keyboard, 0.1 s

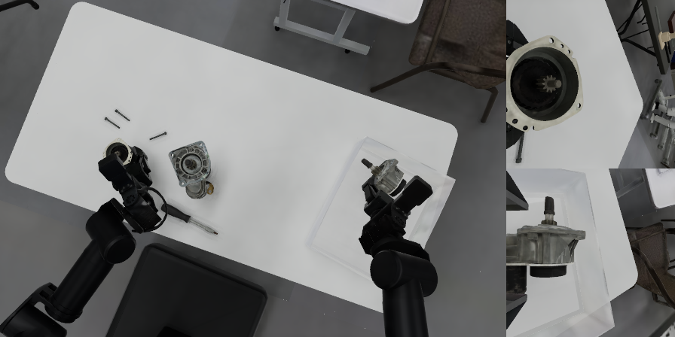R 340 1045 43, 33 83 45, 78 3 -63, 88. L -348 1083 141, -40 61 68, 86 0 51, 63. Camera 1156, 0 99 10, 100 0 0

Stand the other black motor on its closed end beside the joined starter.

L> f3 x41
